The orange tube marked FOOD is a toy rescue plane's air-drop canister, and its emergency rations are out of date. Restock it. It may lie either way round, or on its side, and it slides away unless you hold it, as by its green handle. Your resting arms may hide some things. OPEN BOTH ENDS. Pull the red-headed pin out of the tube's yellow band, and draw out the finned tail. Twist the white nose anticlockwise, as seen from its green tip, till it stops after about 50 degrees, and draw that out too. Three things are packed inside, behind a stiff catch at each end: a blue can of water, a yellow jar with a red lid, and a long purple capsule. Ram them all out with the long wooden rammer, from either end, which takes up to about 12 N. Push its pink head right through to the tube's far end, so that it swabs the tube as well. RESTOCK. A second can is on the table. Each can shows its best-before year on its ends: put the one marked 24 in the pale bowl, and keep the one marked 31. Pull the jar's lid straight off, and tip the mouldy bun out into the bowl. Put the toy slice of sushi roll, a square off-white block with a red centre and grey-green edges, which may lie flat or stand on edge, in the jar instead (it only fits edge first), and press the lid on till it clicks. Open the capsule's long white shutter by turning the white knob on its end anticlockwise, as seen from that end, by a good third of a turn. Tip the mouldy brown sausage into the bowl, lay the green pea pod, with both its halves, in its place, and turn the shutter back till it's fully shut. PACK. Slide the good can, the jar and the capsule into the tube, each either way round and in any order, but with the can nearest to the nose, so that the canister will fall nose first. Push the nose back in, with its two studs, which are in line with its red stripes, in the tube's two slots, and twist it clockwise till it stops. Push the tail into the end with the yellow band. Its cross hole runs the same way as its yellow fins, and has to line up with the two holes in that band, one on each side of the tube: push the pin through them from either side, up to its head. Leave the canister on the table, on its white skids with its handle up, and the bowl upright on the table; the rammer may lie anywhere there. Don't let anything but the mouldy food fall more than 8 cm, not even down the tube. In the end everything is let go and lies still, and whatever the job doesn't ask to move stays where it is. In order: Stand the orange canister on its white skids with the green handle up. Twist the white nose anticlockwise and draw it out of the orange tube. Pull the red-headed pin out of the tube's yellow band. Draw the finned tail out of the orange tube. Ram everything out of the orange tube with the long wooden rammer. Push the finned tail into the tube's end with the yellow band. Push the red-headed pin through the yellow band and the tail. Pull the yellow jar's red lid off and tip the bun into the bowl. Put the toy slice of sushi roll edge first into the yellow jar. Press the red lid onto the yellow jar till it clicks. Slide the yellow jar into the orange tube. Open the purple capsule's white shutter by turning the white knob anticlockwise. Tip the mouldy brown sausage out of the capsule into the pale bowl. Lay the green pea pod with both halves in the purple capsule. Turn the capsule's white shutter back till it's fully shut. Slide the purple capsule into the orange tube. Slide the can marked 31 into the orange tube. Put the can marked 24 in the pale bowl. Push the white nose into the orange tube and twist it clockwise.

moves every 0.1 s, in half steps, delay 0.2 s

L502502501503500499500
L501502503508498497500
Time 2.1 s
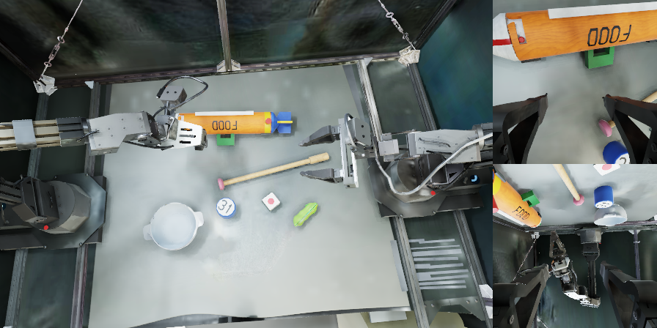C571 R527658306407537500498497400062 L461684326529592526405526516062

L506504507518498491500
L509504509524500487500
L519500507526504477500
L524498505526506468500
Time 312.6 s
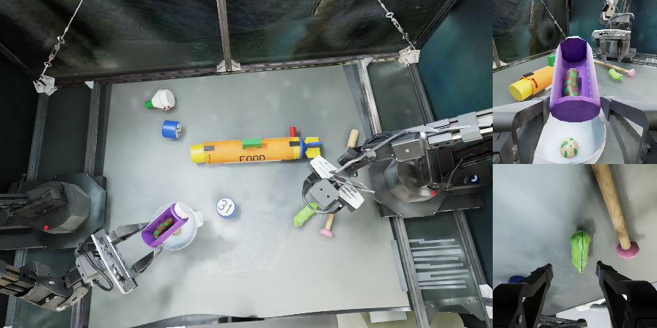C571 R539692286459584465567502426051 L445675267582507557443500582052

R508508488498496495500
R508508488497496497500
R508506488
R510506489498498495500
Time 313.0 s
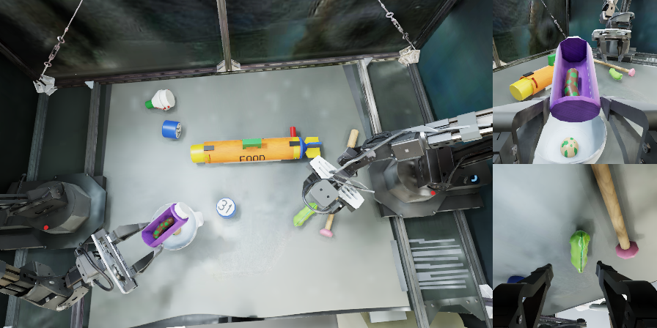C571 R539692286459584465567502426051 L445675267582507557443500582052

R510508489496498494500
R508506488497496497500
R508506488497496497500
R510506489498496495500
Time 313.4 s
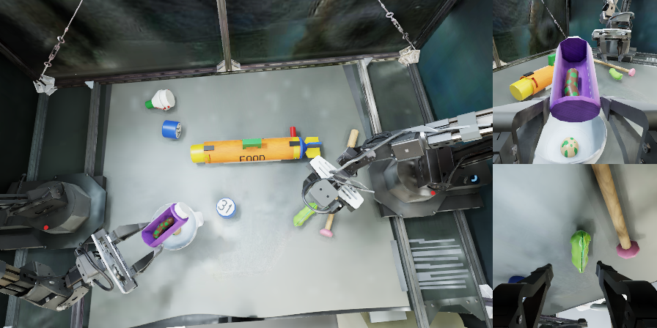C571 R539692286459584465567502426051 L445675267582507557443500582052

R510506489498496495500
R508506488497496497500
R508506488497496497500
R508506488495496496500
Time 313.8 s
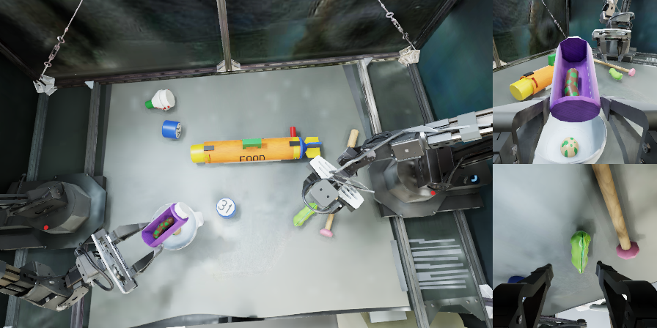C571 R539692286459584465567502426051 L445675267582507557443500582052

R503518484495498496500 L501500498485498491490
R497530479 L500498500470496479490
R496536476 L500498500460496473490
R498536475498496495500 L500498500459496470490
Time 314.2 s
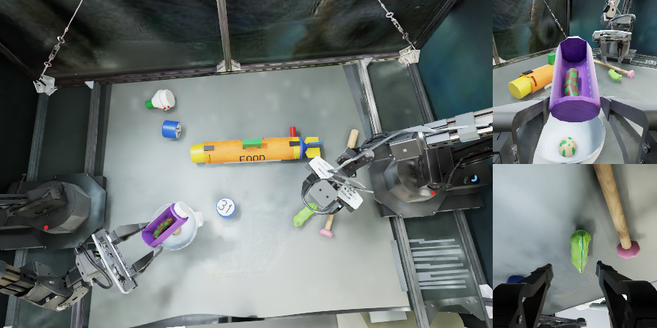C571 R538694286458584465567502425051 L445675267581507558442510581052

R500532476498496495500 L501496498463498474490
R501526478498496495500 L498496499470498479490
R500522480 L500496500475498482490
R500520480 L499496497469498477490
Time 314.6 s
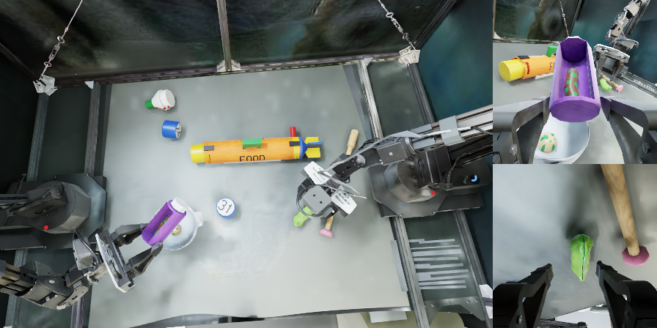C571 R537698284459584465567501426051 L445675267581507558444538574052

R502520481 L499496497461496471490
R502520481 L500496500455496468490
R503516479 L500496500465496475490
R506512483 L500496500453496467490
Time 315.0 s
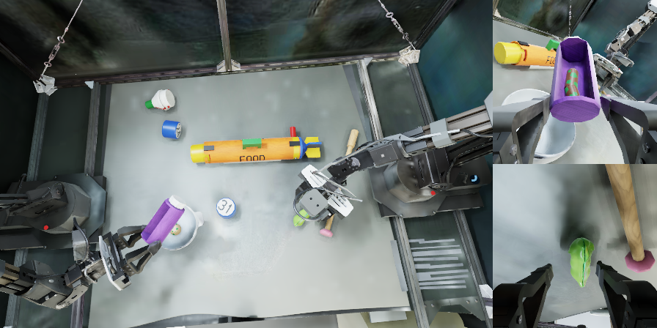C571 R535701283459584465567502426051 L445675267581507558452564560052

R507506485 L500498500437494455490
R509506486 L498498499427494448490
R509506486 L497498501425494448490
R509506486 L497500501426494446490
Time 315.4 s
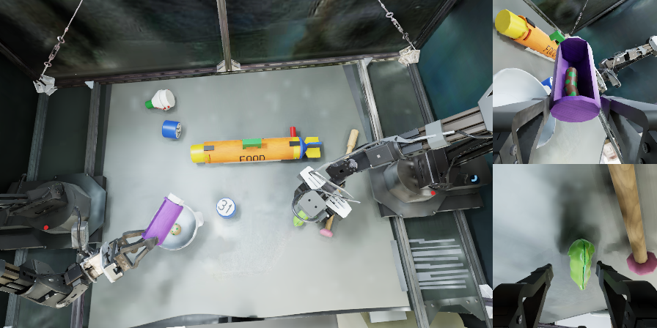C571 R535702282459584465567501426051 L446675267581507558472592528052

R509506486 L500502500425494448490
R509506486 L500500500425492448490
R509506486 L498500499425492448490
R509504486 L498500499423492447490
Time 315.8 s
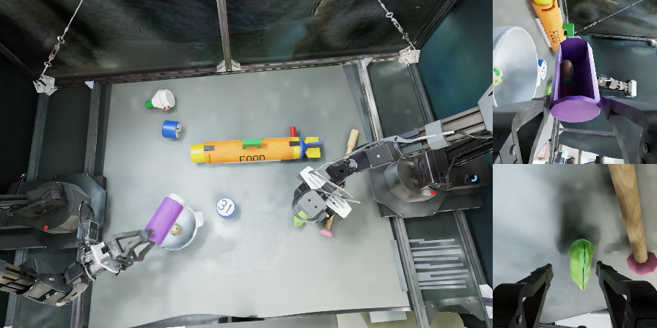C571 R535702282459584465567501426051 L446675267581507558507597478052

R509504486 L498500499426494446490
R509506486 L501500498424494445490
R509504486 L501500498423494447490
R509504486 L502500496430494452490
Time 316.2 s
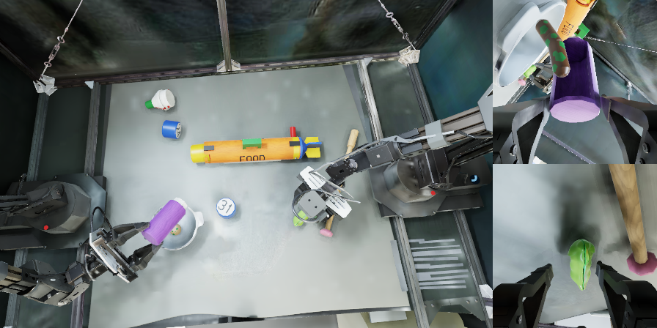C571 R535702282459584465567502426051 L445675267580507559540566437052

R509504486 L503500495437494455490
R509506486 L503500495460496473490
R509504486 L503500495480500486490
R508504488 L503500495492500494490
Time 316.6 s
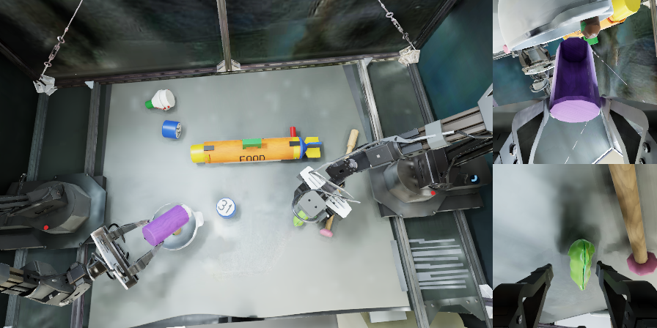C571 R535702282459584465567501426051 L445675267581508559555525421052

R507504490 L503500495
R507504490 L503498495
R507504490 L503498495
R507504490 L503498495505500504490
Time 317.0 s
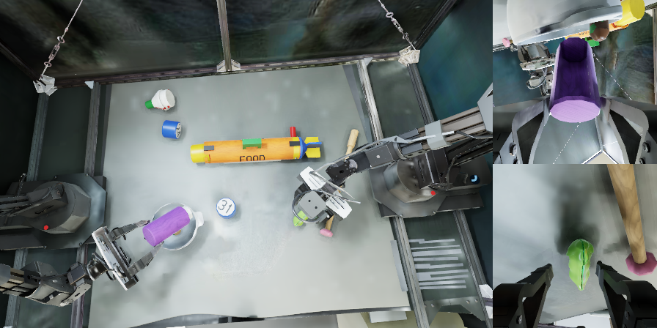C571 R535702282460584465567501426051 L445675267581508559556522420052

R507504490 L503498495510502507490
R507504490 L503498495538504527490
R507504490 L503498495563506545490
R507504490 L501498498581508558490
R507504490 L501496498587508560490
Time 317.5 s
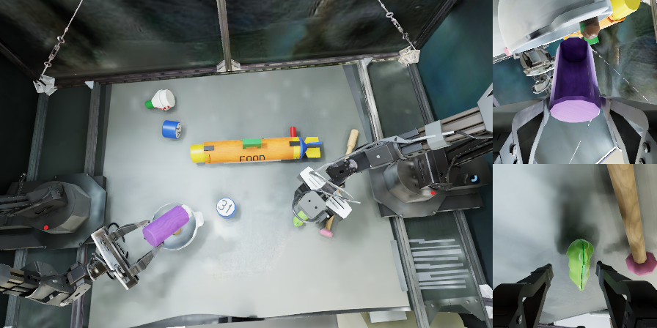C571 R535702282460584465567501426052 L445675267581507559548549427052

R507504490 L500494500589508561490
R507504490 L500494500590508562490
R506504492 L500494500590508564490
R505504494 L500494500590508564490
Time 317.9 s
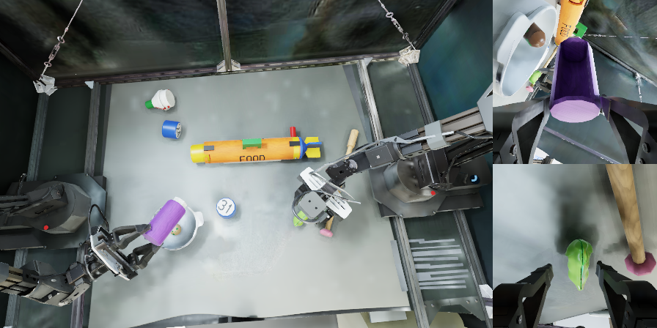C571 R535702282460584464568501426052 L446676267581507559515594468052

R505504494 L500494500590508564490
R505502494 L501496498590508564490
R505502494 L501494498590508562490
R505502494 L501494498590508562490
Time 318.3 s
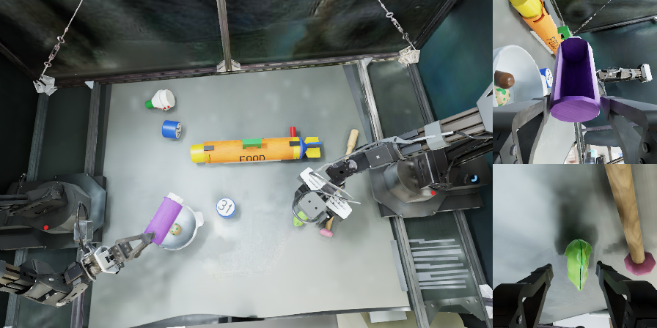C571 R535702281460584464567501426052 L445676267581507558473592527052

R504502495 L503492497585508559490
R504502495 L504492495581508558490
R503502495 L504494495555506539490
R504502495 L504494495530502521490
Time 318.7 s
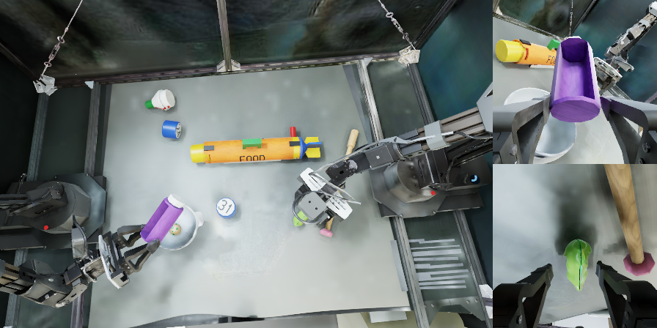C571 R536702281460584464568500427052 L445675267582507558446545571052

R502502496 L503496497510500507490
R503502497 L503496497
R503502497 L504496495
R503502497 L504496495
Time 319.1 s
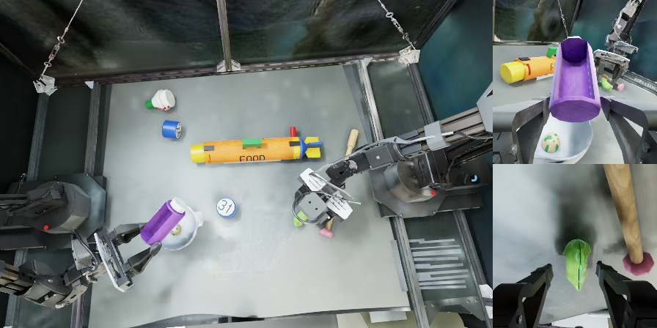C571 R536702281461584464568500427052 L445675267582507557444531577052

R503502497 L503496497
R503502497 L503496497
R503502497 L503496497
R503502497 L503496497
L503496497
L503496497
L503496497
L503496497
L503496497
L503496499
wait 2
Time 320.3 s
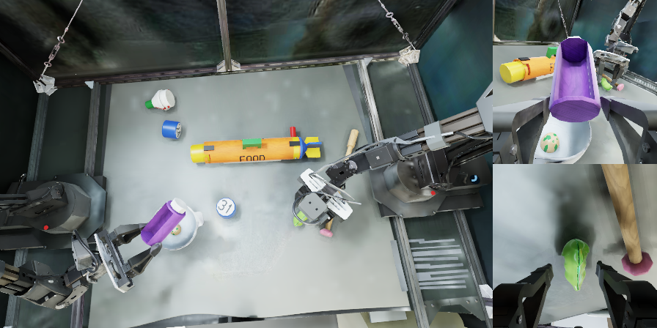C571 R536702281461584463568500427052 L445675267582507557444531577052

hold
L503498499
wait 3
R500502500500502500460
R500500500500502500460
R500500500500500500472
R500500500500500500484
R499500502500500500484
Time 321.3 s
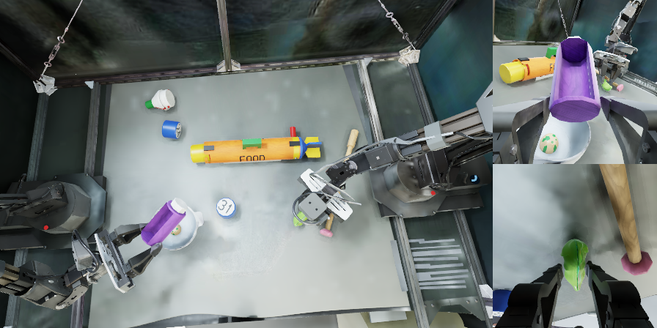C571 R536702280461584463568500426027 L445675267582507557444531577052

R499500502500500500484
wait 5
L502498501
L512496503501504507490
L522494506502510510490
L538492509501518516490
R497498501 L550492512504524520490
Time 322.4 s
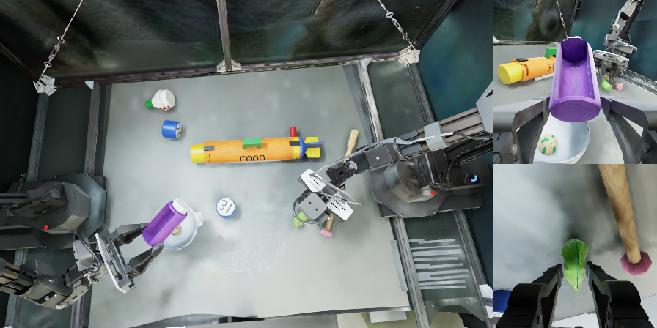C571 R536702280461584463568499427027 L447674267583509556445529578052

R498488499 L562494518506528525490
R499476497 L569496519507532528490
R491454496498500504490 L571504518507536528490
R483434494497500505490 L573510514507538528490
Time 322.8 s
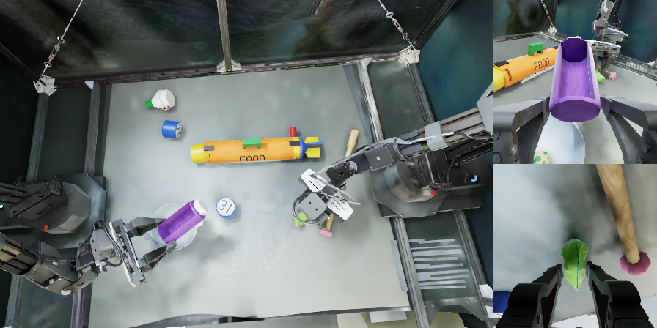C571 R537702281462585464567498426027 L458673269588519543454519587052

R474420494499506506490 L569520512508536526490
R469414496502510505490 L566526509508536526490
R471430495502506505490 L550518501505528518490
R463434494502506505490 L544516501504522515490
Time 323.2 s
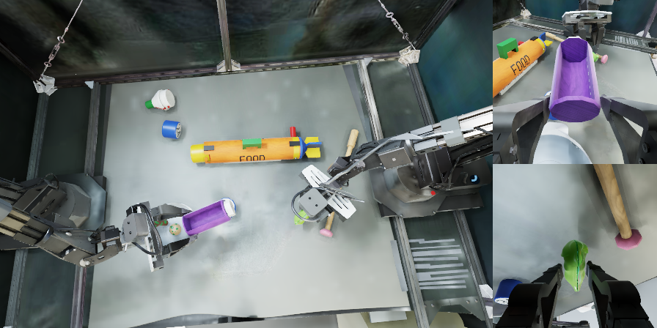C571 R534691281461585465562496422027 L470676273591533525471508595052

R452428493502512505490 L543518498505522513490
R445422490502514505490 L545524503506522516490
R440422487502516505490 L536524508505518513490
R435424488501516507490 L529520505502514510490
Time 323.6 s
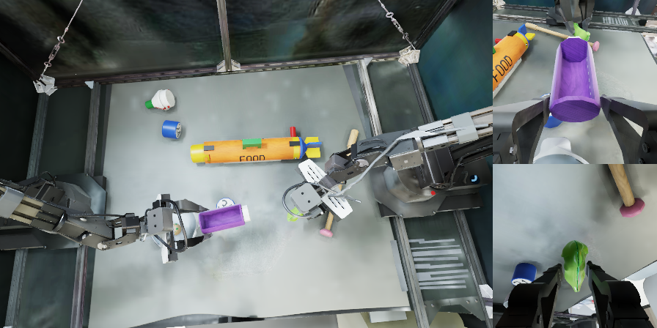C571 R528681280459586469556497417027 L477680274590541514483502599052

R431426488501516507490 L525516503500512509490
R445442490500512504490 L521510499499508506490
R441448488500514504490 L516502499
R431448488500518504490 L511500496
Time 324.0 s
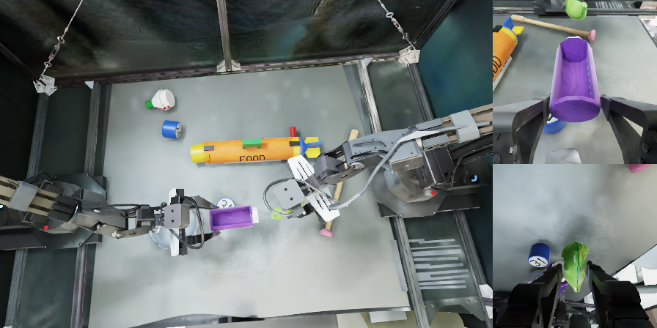C571 R519671280455586475546498411027 L481684276588547509490500600052

R421446485499520506490 L511498496500502500490
R436454486499514506490 L510498498
R432466486499518506490 L507496499
R423474484499524506490 L505496498
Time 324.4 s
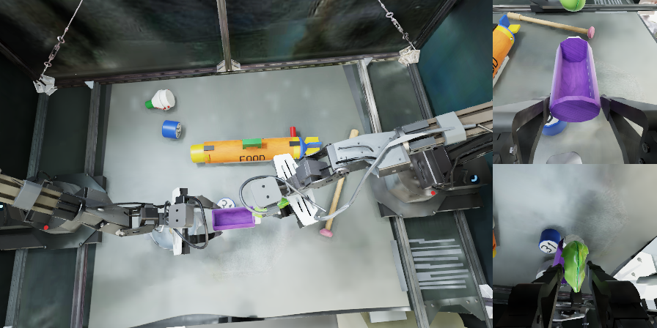C571 R508665279453586481534498406027 L482685276587548508492499600052

R420476483499524506490 L505496498
R432488484501520507490 L505496498
R446494484501516507490 L505496498
R457500484501512507490 L507494499
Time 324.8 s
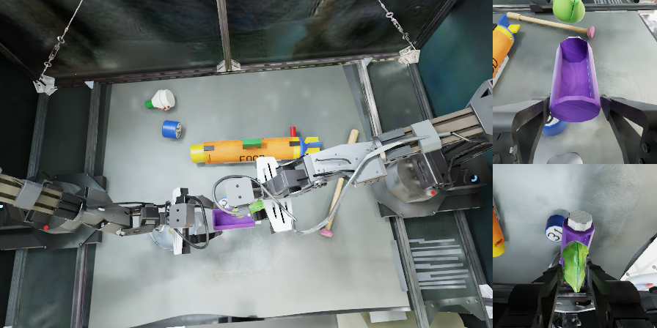C571 R496665278451587489518498402027 L482685276587548508492499600052

R461496484498508508490 L507494499
R471486487498504510490 L505496498
R477486487498502510490 L506496496
R482488487498502508490 L506494496
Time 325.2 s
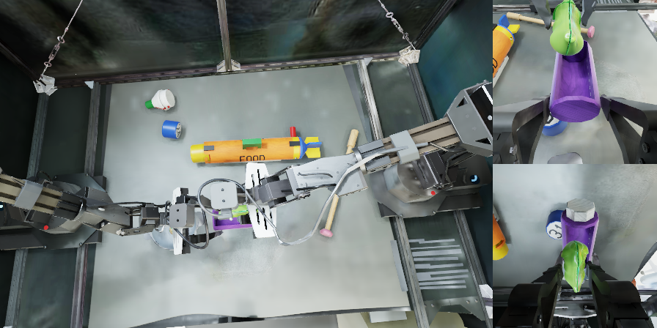C571 R491669278451587494511499401027 L482685276587548508492499600052

R484492488498502508490 L506496496
R484490486498502508490 L506494496
R484490486498500508490 L506494496
R489490486497498507490 L506494496
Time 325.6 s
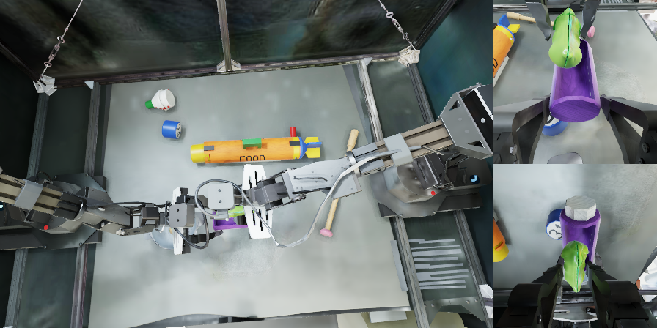C571 R490671278450587495509499400027 L482685276587548508492499600052

R490488489497498507490 L506494496
R492486488498498508490 L506494496
R493488490 L506494496
R495488491 L506494496
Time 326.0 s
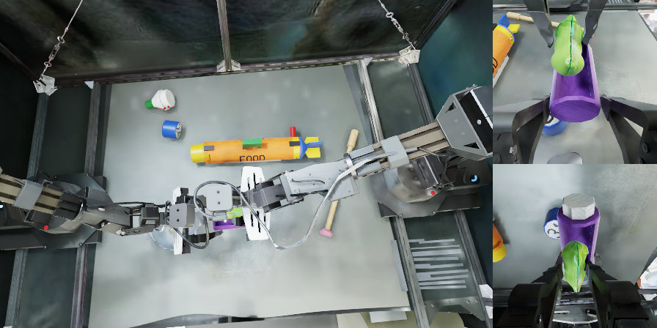C571 R489672277449586495509499400027 L482685276587548508492499600052

R498486490 L503496497
R498486490 L503496497
R498484490 L503496497
R498484490 L503496497
R498484490 L503496497
R498484490 L503496497
R498484490 L503498497
R497484492 L503496497
R499486493 L503496497
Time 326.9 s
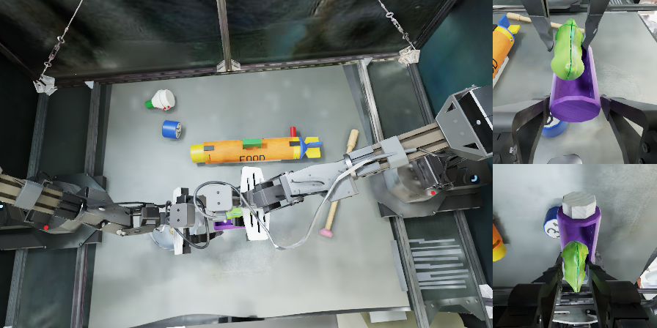C571 R489672277449586495509499400027 L482685276588548508492499600052

R497488497
R499488497
R498490499
R498488499 L503498499
R498488499 L500498500
R499488497
R499488497
R499488497
R498492499
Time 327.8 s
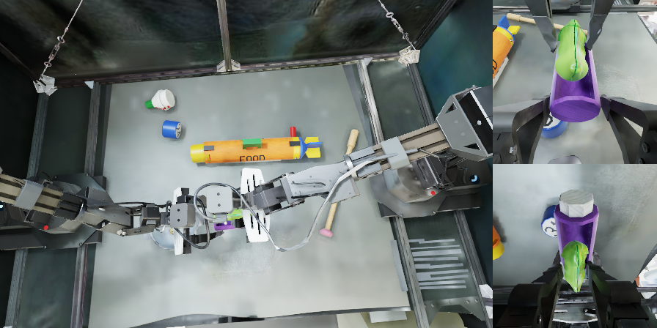C571 R489671276448585494509499400027 L483684276588547508492499600052

R498494499
hold
hold
hold
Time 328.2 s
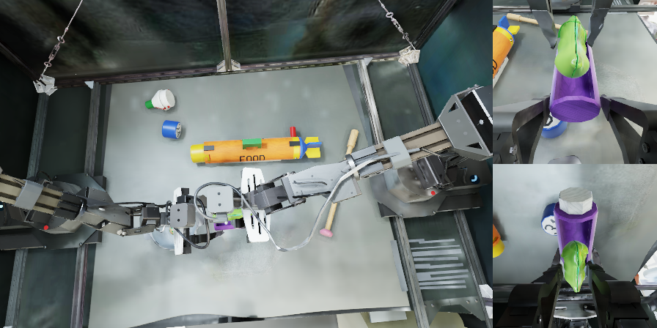C571 R488670276447585494509499400027 L483684276588547508492500600052

R501502498500502500490
R503506497
R505512498501502498490
R507520499
R505516498
R504520502
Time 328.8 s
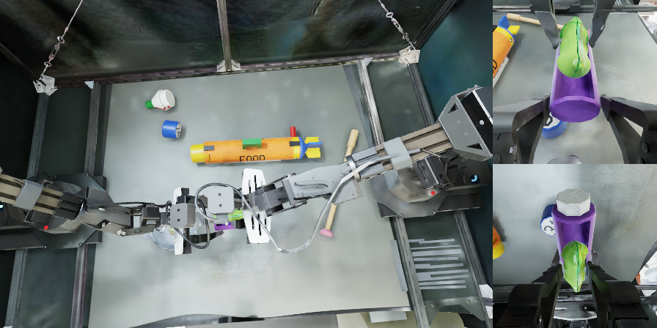C571 R489671276447585495508499400027 L483684276588547508492500600052

R502522501
R502522501
R502526501
R502532501
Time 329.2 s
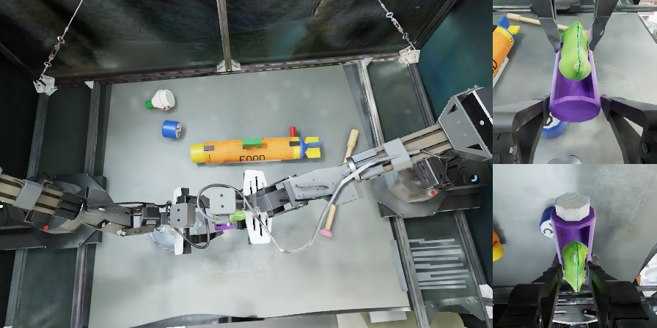C571 R489672275446584495508499400027 L483684276588547508492500600052

R502528501
R502524501
R502520501
R502518501
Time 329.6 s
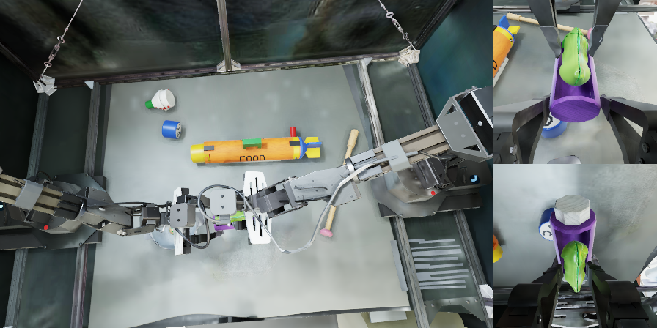C571 R489674275446584495508499400027 L483684276588547508492500600052

R502518501
R502518501
R504512502
R502506501
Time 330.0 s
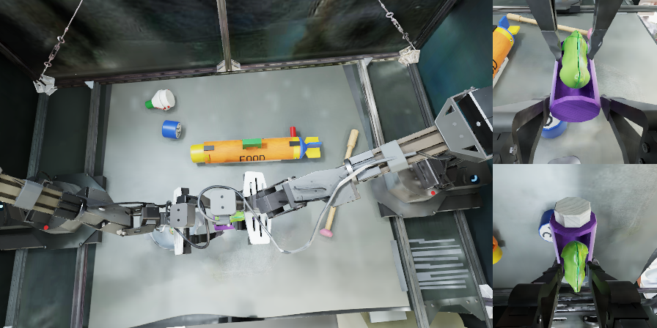C571 R489676275447585495508499400027 L483684276588547508492500600052

R500504500
R500504500
R500504500
hold
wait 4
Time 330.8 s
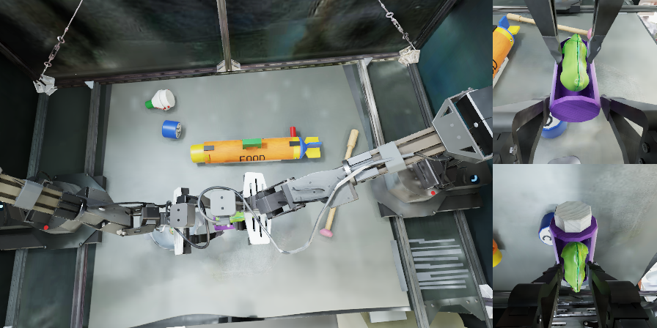C571 R489677276448585495508499400027 L483684276588547508492500600052

R499500502500502500526
R499500502500502500526
R500500500500500500519
hold
hold
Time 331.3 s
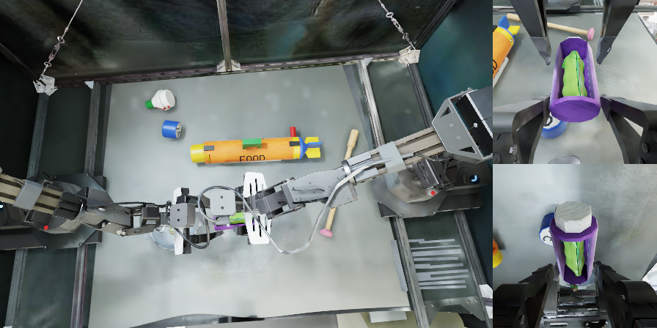C571 R489677276448585495507499400051 L483684276588547508492500600052

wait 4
R500498500
R502498501
R504486502
R505474503
R510456502498498504500
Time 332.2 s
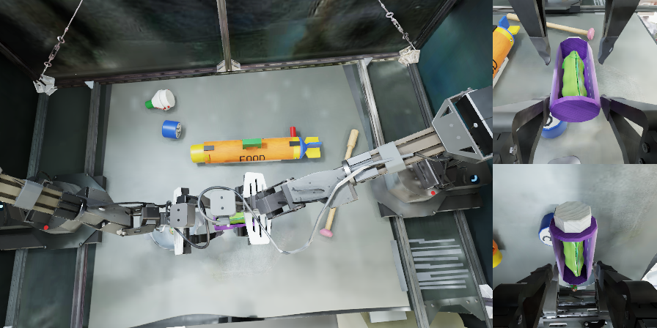C571 R490677276448585495508499400052 L483684276588547508492500600052

R511438501496498509500
R515436500494494517500
R519444502492492523500
R522464504490488531500
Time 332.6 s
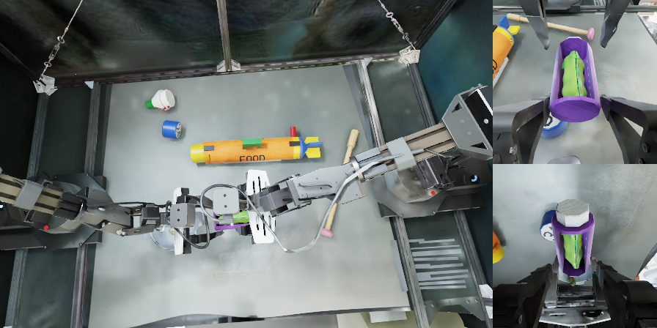C571 R492670275445584493510498401052 L483684276588547508492500600052

R524476505487488538500
R529492509490488541500
R533500511491490544500
R536510512495492544500
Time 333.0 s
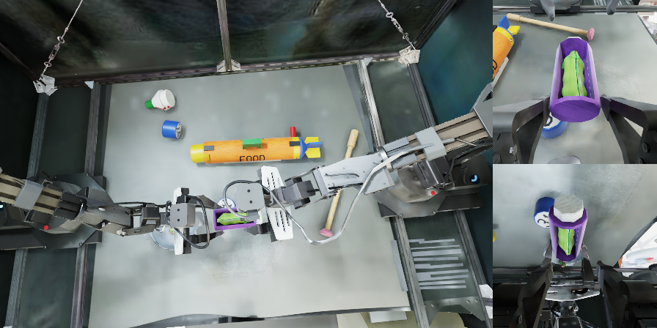C571 R497666274431570482521496402052 L483684276588547508492500600052

R539514511497494545500
R544524514503496546500
R547530513508498544500
R548532511515500540500
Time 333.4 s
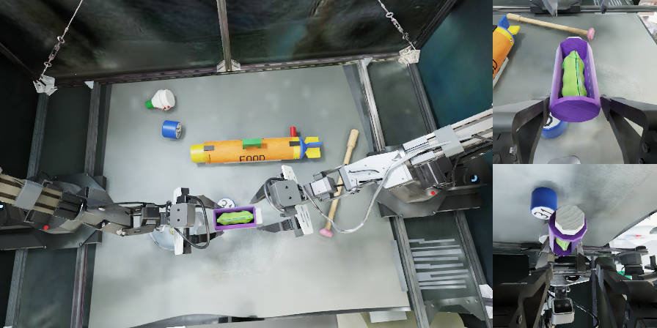C571 R503669275416548476528502404052 L483684276588547508492500600052

R547540508518500537500
R543542511524502533500
R538542513530502530500
R531538510534502527500
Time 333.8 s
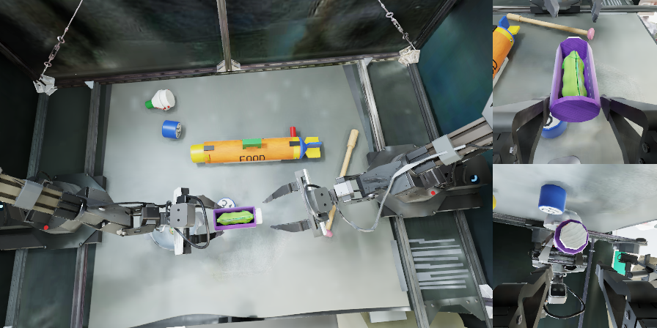C571 R511674277406528479527520406052 L483684276588547508492500600052

R526536510535504525500
R519524507522504515500
R515522507524502515500
R512526508529504518500
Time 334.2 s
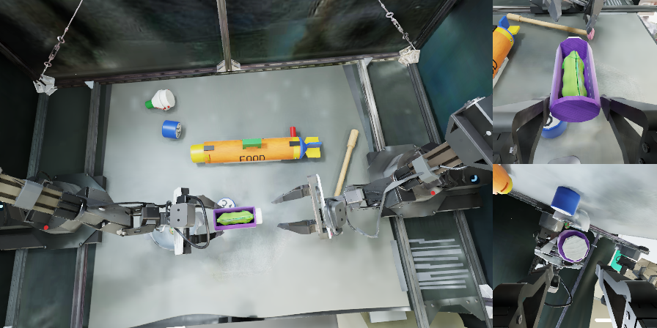C571 R514678277402516485521542412052 L483684276588547508492500600052

R508524506534504522500
R505518503534504522500
R497512503527504522500
R490510502522504519500
